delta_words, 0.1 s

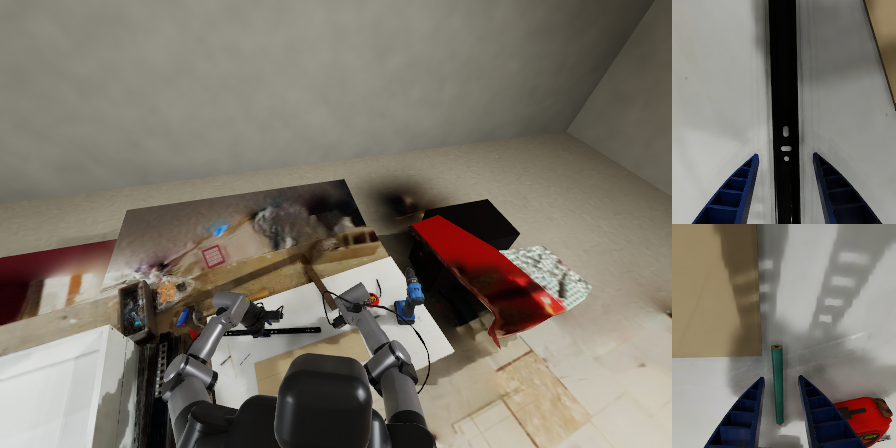R 153 1201 553, 20 97 14, -40 -5 92, 29. L -248 1201 506, 35 94 2, 6 0 -100, 45. Camera 1229, 3 73 69, 100 -3 0

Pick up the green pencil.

R right 2 down 3 near 1 tipaway 0 close 5 L left 1 down 3 tipaway 0 close 1
